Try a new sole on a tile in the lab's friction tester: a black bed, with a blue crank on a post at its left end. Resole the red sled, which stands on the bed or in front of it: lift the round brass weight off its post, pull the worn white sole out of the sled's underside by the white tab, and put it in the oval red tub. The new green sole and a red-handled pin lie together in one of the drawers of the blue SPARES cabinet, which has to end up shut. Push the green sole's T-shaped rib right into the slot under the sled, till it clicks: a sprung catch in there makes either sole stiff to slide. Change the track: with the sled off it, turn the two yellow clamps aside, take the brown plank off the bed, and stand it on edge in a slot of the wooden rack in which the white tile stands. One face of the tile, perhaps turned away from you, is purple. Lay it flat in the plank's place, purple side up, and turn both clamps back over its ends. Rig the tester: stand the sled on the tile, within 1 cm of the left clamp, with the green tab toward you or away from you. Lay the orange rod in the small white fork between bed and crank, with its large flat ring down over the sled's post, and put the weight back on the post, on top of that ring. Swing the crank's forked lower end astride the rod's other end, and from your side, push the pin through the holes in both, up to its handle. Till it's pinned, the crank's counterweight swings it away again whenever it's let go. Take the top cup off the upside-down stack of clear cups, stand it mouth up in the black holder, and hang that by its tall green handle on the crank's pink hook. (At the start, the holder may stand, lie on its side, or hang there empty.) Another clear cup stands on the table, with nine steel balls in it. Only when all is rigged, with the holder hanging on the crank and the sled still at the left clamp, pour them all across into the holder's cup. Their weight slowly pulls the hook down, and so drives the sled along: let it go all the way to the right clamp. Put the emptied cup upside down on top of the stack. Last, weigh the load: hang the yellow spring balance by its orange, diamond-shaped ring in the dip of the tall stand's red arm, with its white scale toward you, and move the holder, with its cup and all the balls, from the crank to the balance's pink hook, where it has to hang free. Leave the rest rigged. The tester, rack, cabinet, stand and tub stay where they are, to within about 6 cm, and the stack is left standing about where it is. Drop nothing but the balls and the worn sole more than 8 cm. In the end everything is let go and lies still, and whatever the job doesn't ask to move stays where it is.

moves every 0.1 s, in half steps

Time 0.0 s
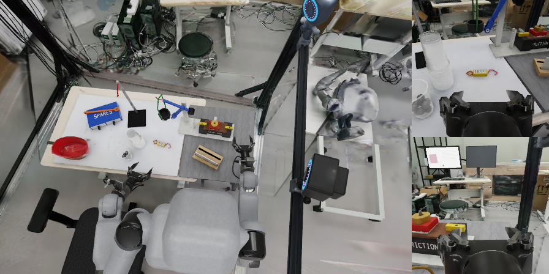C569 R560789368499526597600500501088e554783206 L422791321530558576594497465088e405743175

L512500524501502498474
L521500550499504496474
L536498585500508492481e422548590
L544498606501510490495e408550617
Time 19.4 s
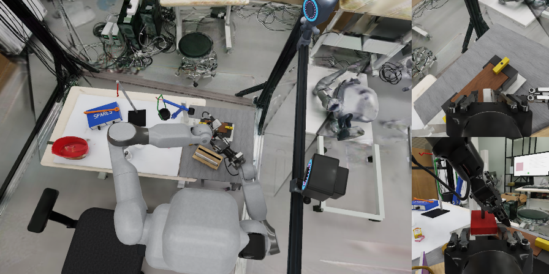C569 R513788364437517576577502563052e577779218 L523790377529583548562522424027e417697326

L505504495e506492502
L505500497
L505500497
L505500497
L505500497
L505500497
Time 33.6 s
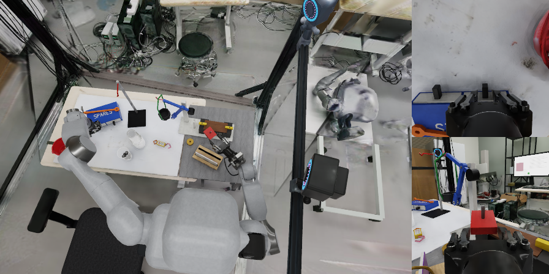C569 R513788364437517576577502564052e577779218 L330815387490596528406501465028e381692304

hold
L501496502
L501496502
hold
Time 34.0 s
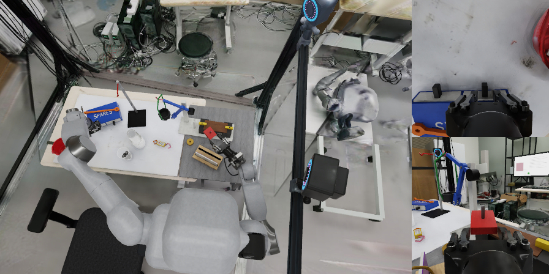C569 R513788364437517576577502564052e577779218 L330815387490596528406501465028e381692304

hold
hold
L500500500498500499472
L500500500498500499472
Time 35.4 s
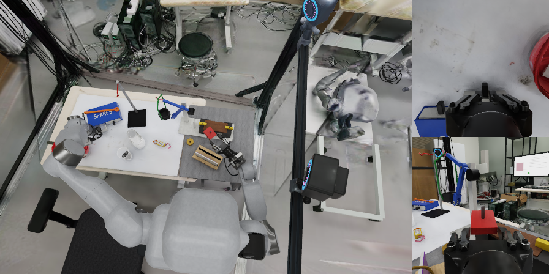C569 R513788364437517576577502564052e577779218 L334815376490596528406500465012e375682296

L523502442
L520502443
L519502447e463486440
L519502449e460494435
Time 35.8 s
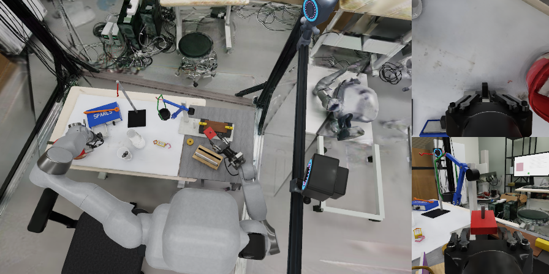C569 R513788364437517576577502564052e577779218 L338815366490596527406500466012e370677287

L515502471
L507502490
L503502497
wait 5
L494502519
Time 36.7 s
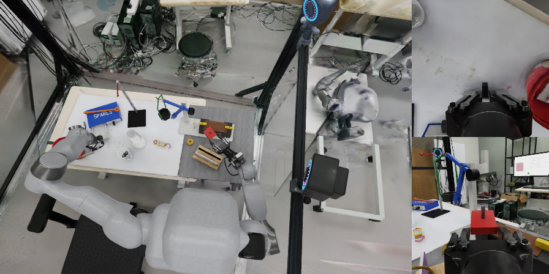C569 R513788364437517576577502564052e577779218 L338815364490596527406500465012e368677284

L487502540
L480500555
L477500560
L476502564
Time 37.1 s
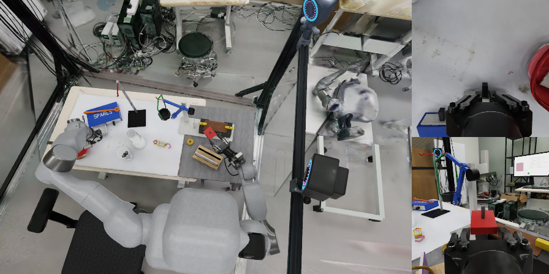C569 R513788364437517576577502564052e577779218 L335815374491596527406501465012e372682292

L475502566
L477500560
L481502553
L484502541
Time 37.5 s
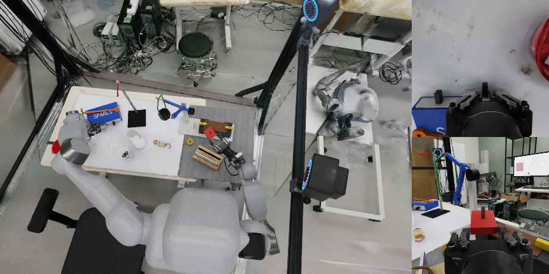C569 R513788364437517576577502564052e577779218 L331815383491596527406501465012e377689300

L488500534
L493500519e519514522
L498502508e513502514
hold
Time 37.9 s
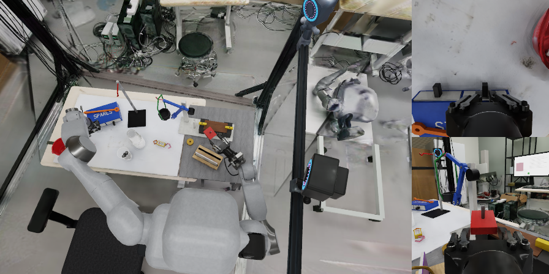C569 R513788364437517576577502564052e577779218 L330815387491596527406501465012e380692304

hold
hold
L499500502501500502514
L499500502501500502513
L501502502500500500511
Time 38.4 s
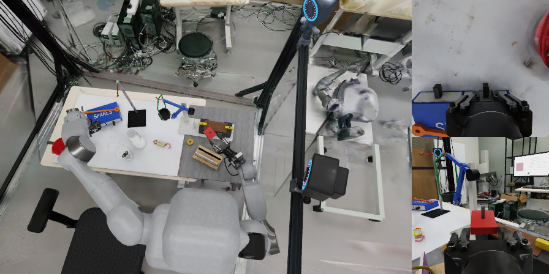C569 R513788364437517576577502564052e577779218 L330815387490596528406501465022e381692304

hold
L497498503
L499498504
L499498504
L499474504
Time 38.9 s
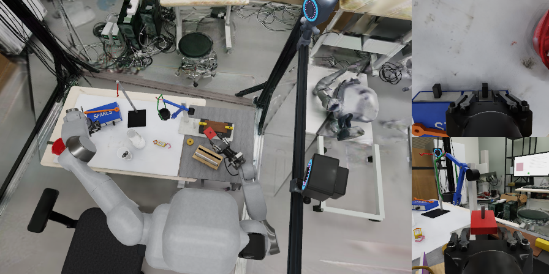C569 R513788364437517576577502564052e577779218 L330815387490596527406501465023e380691304

L499450504
L527446516
L556456522
L594474535
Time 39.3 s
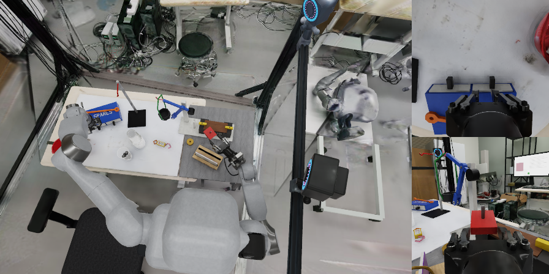C569 R513788364437517576577502564052e577779218 L336806390490596527407500464023e381684303

L608484543e540460526
L593494537e540472528
L564494523
L526498510
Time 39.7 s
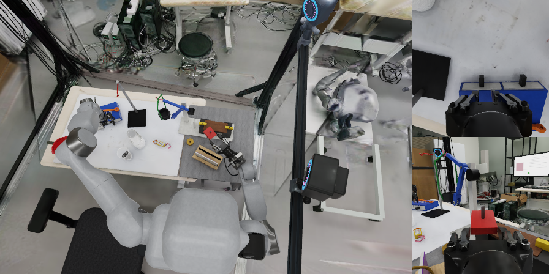C569 R513788364437517576577502564052e577779218 L352805395490596527407501464023e387679307

L510498507
L501498504
L499498504
L499498504
L499498504
L499498504
L499498504
L499498504
L499498504
hold
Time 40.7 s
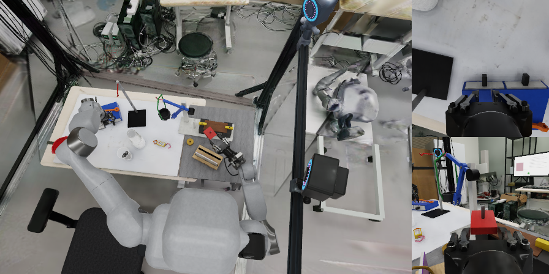C569 R513788364437517576577502564052e577779218 L353805396490596528406501465023e387679307

hold
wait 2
L501524498
L501546498499502502500
L502556494
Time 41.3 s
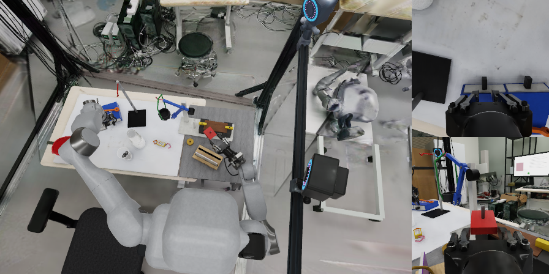C569 R513788364437517576577502564052e577779218 L353810396490596528406500465023e388681308

L501550498
L500528500
L500510500
hold
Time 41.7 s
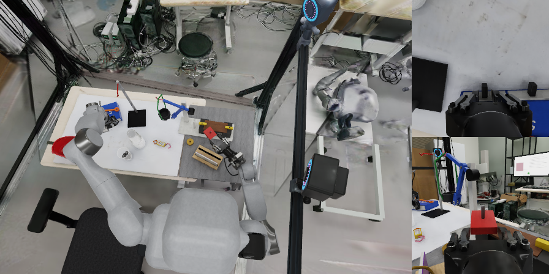C569 R513788364437517576577502564052e577779218 L352815395489596527406499465023e388685310

hold
hold
L501500502501500498477
L500500500501500498477
L499500498500500500485
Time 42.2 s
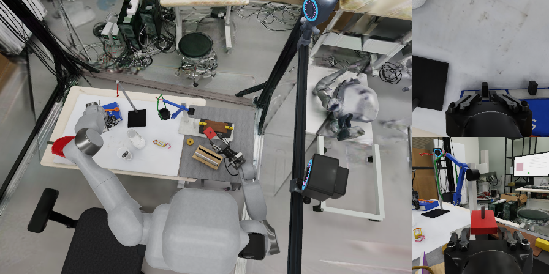C569 R513788364437517576577502564052e577779218 L353815396490596528406500466012e388685310

L501500498500500500489
L499502498500500500489
L499502498500500500489
L506500479
L513500460
L520502445
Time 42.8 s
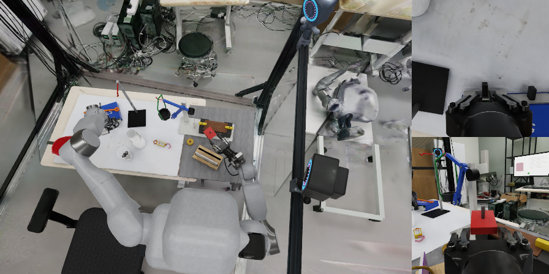C569 R513788364437517576577502564052e577779218 L354815392490595528406500466012e387682307

L520502443
L521502441
L521502440
L521502440
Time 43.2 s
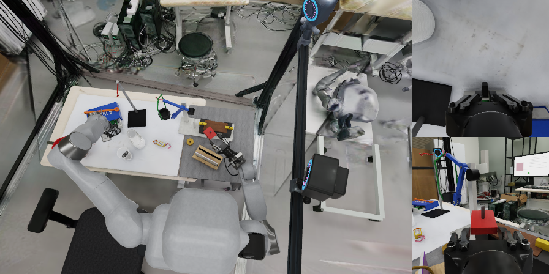C569 R513788364437517576577502564052e577779218 L358815382490595529406500466012e382675301

L521502440
L520502443e465486455
L517502447e462494452
L511502468
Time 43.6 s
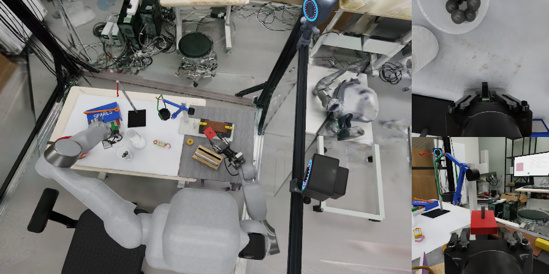C569 R513788364437517576577502564052e577779218 L361815373490595528406500466012e377672294

L506502485
L502502494
L502502494
L502502494
L502502494
L501502496
L501502496
L501502496
L501502496
L501502496
L501502496
L501502496
L501502496498500499514
L501502498498500499511
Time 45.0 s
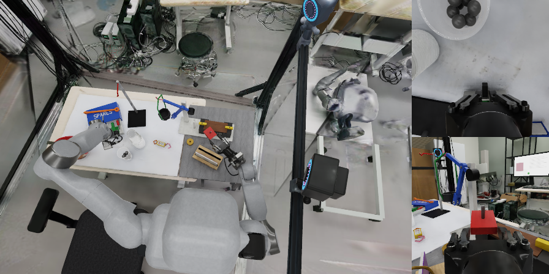C569 R513788364437517576577502564052e577779218 L362815371490596527406500466016e377672293

L500500500500500500509
hold
L499498504
L497498503
L497498503
L497478503
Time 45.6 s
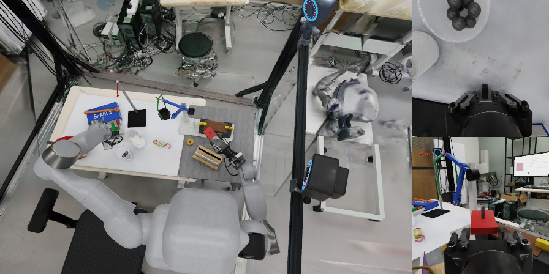C569 R513788364437517576577502564052e577779218 L362815371490596527406500466021e376672293

L499460504
L496448513
L494446519e485488471
L480464555e500510506
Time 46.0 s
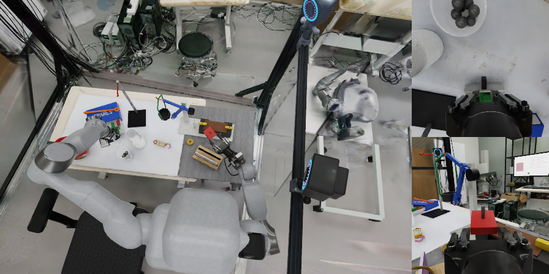C569 R513788364437517576577502564052e577779218 L361806373490596526406500466021e376669291

L470482591
L460494605
L458496602
L464496581
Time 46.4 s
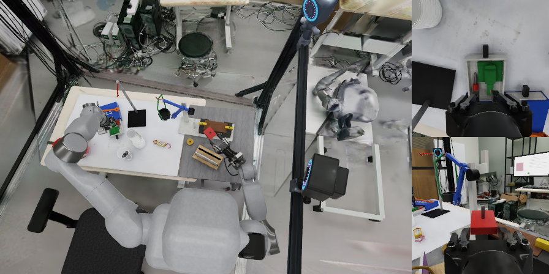C569 R513788364437517576577502564052e577779218 L355805391491596527406501466021e382676301

L472496563
L484498533e527518531
L493498517e518504518
L495498505
